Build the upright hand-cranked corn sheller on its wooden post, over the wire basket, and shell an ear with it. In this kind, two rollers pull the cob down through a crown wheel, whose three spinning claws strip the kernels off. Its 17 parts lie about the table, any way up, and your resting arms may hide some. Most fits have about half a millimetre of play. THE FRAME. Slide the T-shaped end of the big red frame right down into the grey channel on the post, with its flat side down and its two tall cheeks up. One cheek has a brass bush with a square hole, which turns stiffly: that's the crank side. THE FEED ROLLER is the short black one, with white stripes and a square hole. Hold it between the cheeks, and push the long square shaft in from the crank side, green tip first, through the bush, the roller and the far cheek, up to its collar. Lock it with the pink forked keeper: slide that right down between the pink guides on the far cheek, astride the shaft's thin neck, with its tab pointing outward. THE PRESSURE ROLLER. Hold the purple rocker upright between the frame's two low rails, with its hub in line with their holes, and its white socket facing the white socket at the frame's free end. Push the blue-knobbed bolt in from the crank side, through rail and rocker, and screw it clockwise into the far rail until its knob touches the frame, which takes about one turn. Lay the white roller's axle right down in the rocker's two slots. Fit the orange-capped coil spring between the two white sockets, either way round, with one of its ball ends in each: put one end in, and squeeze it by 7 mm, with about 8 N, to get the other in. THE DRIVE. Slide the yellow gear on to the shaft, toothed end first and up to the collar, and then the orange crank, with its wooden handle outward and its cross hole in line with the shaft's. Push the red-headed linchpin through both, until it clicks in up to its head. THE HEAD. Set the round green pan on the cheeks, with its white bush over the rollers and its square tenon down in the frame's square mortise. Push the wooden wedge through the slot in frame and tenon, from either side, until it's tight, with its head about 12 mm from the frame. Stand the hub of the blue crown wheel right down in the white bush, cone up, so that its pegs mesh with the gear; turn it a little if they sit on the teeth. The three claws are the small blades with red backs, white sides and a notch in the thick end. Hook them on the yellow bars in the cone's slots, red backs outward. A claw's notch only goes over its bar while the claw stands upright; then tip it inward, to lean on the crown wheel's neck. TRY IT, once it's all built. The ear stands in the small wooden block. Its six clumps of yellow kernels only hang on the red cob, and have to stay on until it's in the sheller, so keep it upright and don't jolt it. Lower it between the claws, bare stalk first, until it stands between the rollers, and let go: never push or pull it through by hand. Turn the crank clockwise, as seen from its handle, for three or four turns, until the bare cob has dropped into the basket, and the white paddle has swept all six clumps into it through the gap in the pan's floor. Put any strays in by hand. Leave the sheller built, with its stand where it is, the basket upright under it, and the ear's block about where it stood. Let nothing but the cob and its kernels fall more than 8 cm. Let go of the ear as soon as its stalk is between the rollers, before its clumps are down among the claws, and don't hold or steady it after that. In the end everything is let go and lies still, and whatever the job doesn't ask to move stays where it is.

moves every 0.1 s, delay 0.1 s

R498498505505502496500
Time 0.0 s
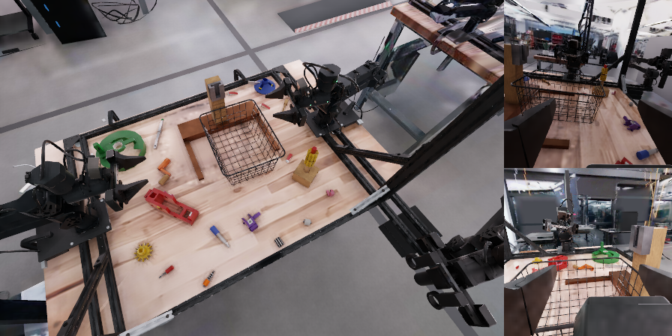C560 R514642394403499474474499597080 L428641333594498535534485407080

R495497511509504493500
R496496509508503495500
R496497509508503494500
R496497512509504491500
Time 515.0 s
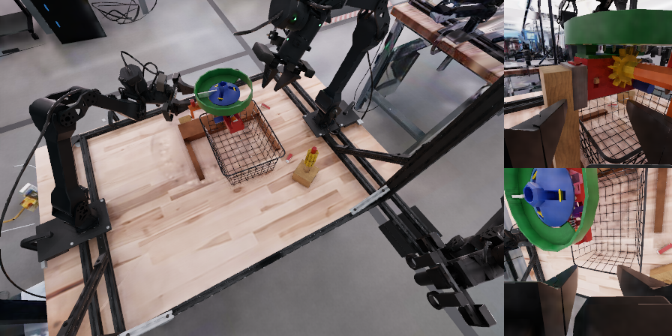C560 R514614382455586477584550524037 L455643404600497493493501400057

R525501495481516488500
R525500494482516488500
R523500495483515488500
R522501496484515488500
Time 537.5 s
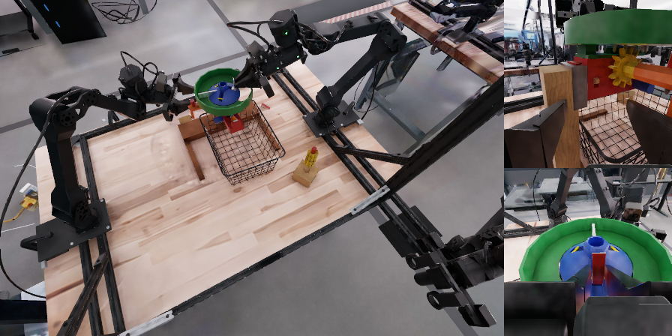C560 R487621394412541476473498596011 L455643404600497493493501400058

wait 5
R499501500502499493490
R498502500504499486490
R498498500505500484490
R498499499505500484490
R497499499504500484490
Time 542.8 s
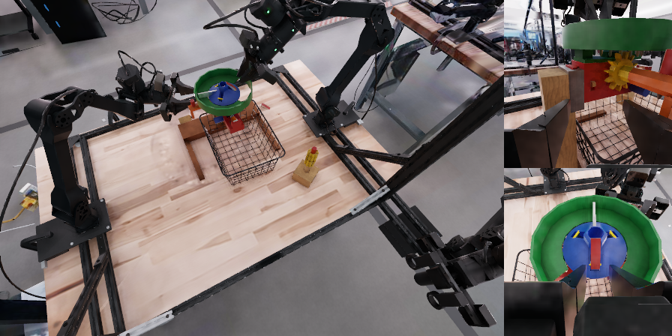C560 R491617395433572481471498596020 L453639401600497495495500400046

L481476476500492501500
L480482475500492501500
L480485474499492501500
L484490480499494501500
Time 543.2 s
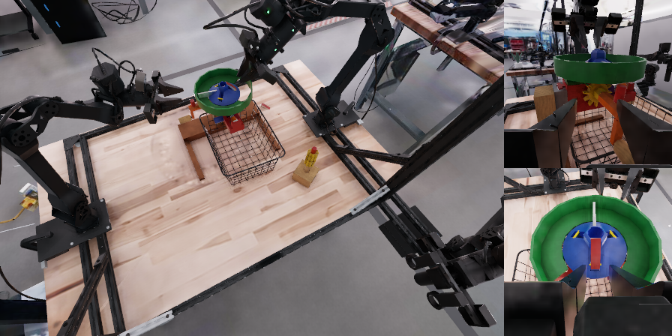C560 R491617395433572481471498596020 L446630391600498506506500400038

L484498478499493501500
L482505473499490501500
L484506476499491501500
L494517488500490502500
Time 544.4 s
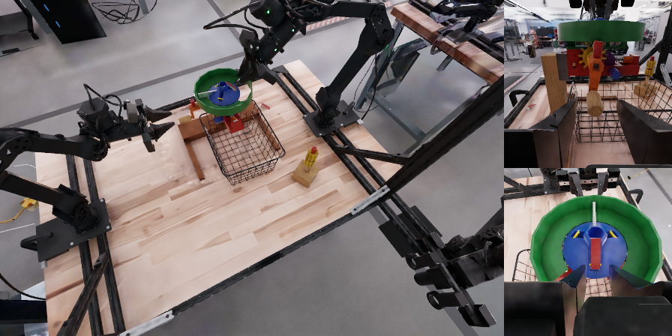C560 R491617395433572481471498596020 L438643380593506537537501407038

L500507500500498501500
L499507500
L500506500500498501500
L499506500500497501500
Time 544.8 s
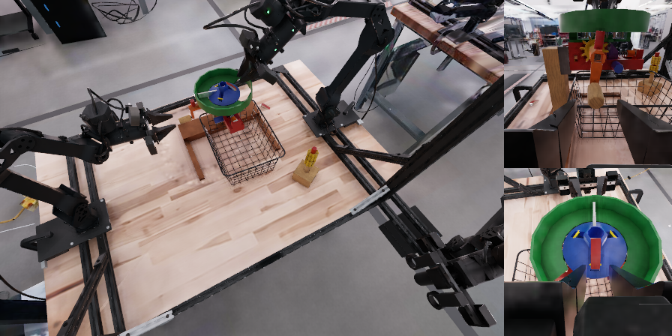C560 R491617395433572481471498596020 L438645380592508539539501408038

L500506500
L500505500
L500502500
hold
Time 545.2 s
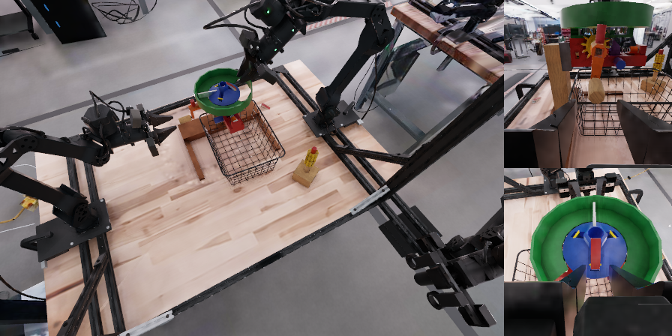C560 R491617395433572481471498596020 L438647380591508542542502409038

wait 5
L507501503
L513499506
L513498507
L508499504
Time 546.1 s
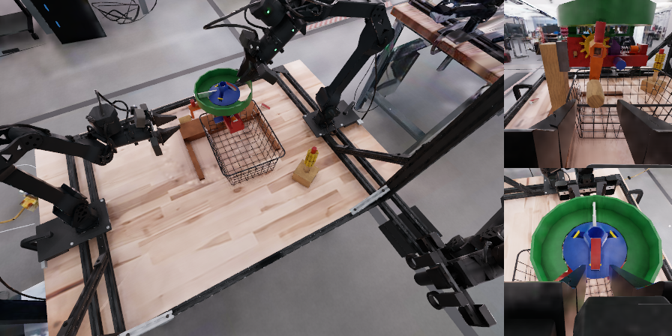C560 R491617395433572481471498596020 L441647381591509541541502409038

L506499503
L506499504
L507499503
L506499503
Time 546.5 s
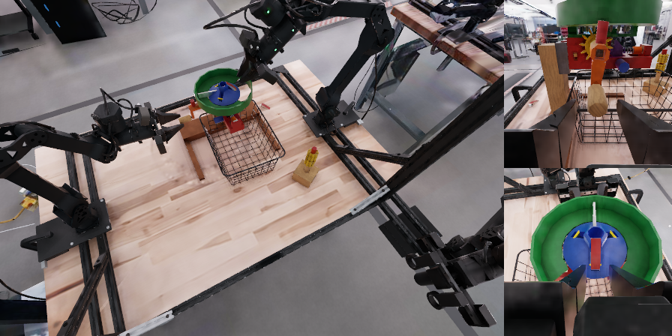C560 R491617395433572481471498596020 L444647382591509541541502409038

L506499502
L505499503
L504500503
L504499502
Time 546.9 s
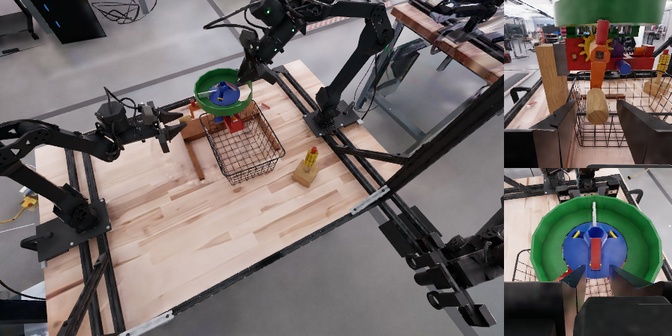C560 R491617395433572481471498596020 L446647383591509541541503409038

L503499502
hold
hold
hold
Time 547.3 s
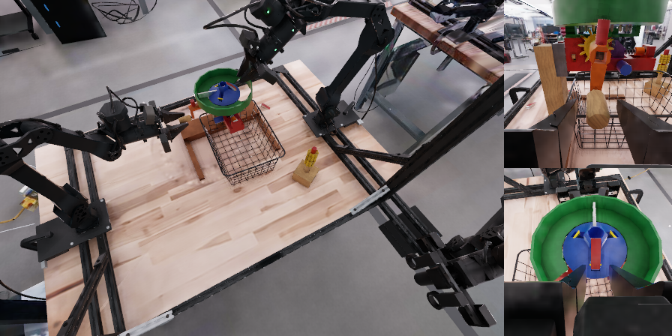C560 R491617395433572481471498596020 L447647383591509541541503409038

hold
L500499500500499500462
L500500500500499500462
L500501500500500500475
L500500500500500500482
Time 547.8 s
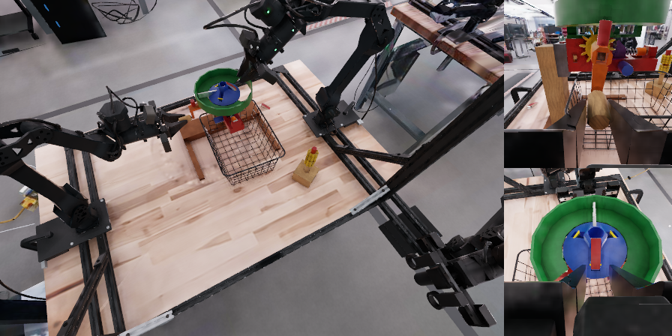C560 R491617395433572481471498596020 L447647384590509542542503409019

L500500500500500500482
L500500500500500500482
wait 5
L497499505
L495496510
L495495513
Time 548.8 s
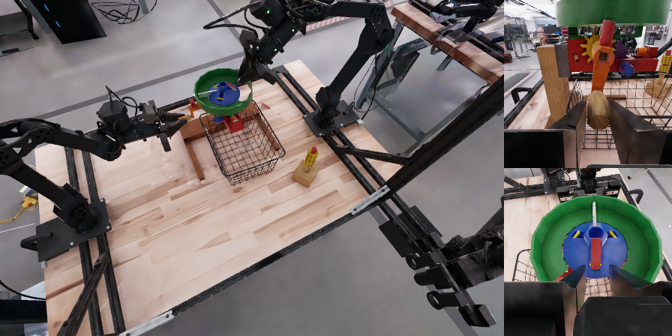C560 R491617395433572481471498596020 L446647385591509542542502409019

L495493512
L495490511
L495490511
L497489509
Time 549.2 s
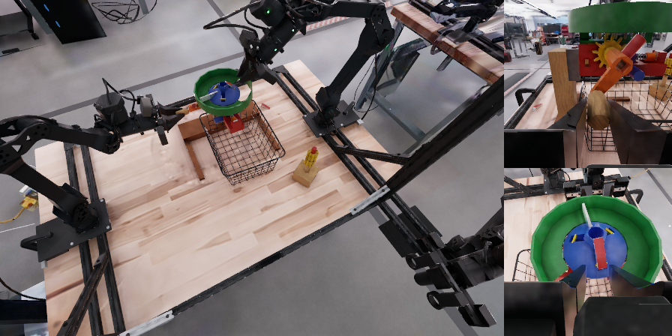C560 R491617395433572481471498596020 L445645388591509541541502409019

L497486508
L497485506
L498484505
L499484503
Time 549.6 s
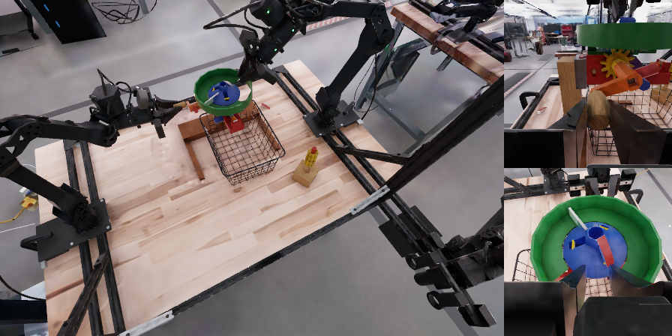C560 R491617395433572481471498596020 L443639392591509541541501409019

L500484501
L501484499
L501484498
L502484497
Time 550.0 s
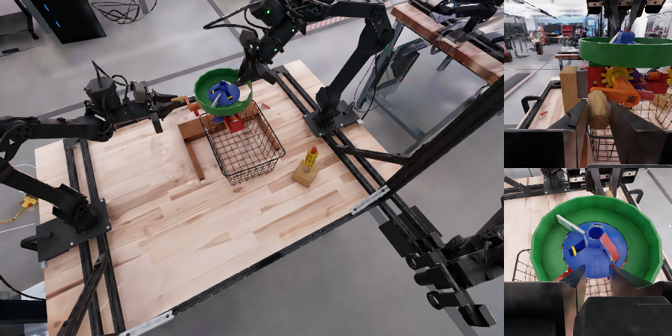C560 R491617395433572481471498596020 L443634392591509542542501409019

L502485495
L504485493
L504488492
L505489490
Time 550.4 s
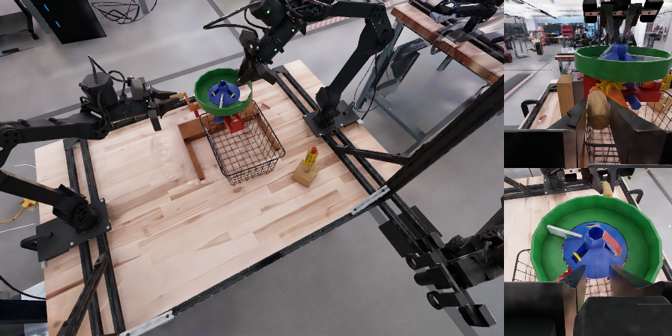C560 R491617395433572481471498596020 L444629389590509542542501409019

L506489489
L503494493
L501497497
L500498500
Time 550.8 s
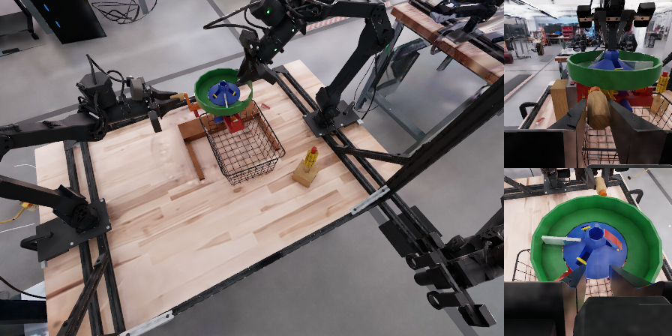C560 R491617395433572481471498596020 L446626386590509542542502409019

hold
hold
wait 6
R504495501500500500510
R509491502500500500510
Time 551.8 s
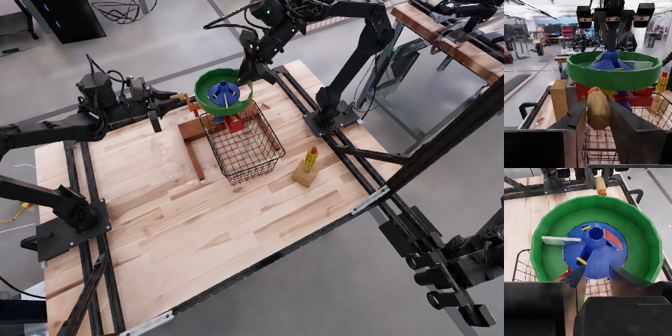C560 R491617395433572481471498596020 L446626386590509542542502409019

R510489503500501500507
R511490502
R511490503
R506493502
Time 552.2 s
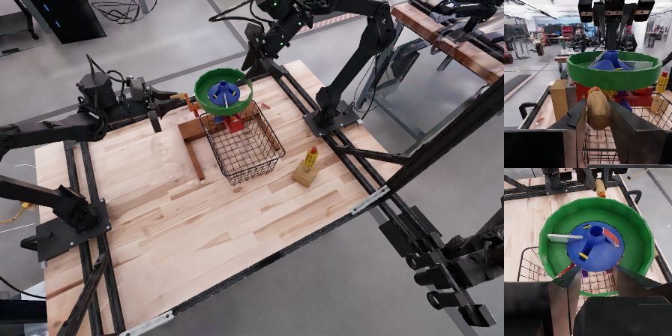C560 R495612396433572481471498596030 L446626386590509542542502409019

R502498501
hold
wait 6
R501502502
R506506507500503500500
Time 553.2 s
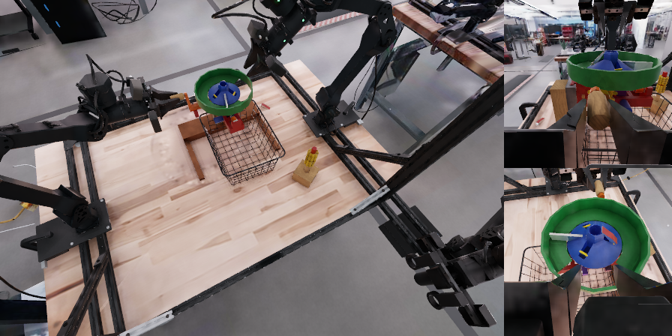C560 R496612397433572482472498596030 L446626386590509542542502409019

R512515515499508498500
R519524522499512497500
R524531527499516497500
R529537531499518497500
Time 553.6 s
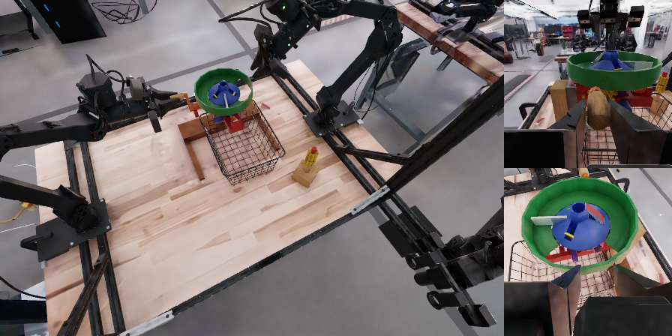C560 R502618403433574489483499599030 L446626386590509542542502409019

R532543532499519497500
R534548533499521497500
R534552531499522497500
R533553530500522497500
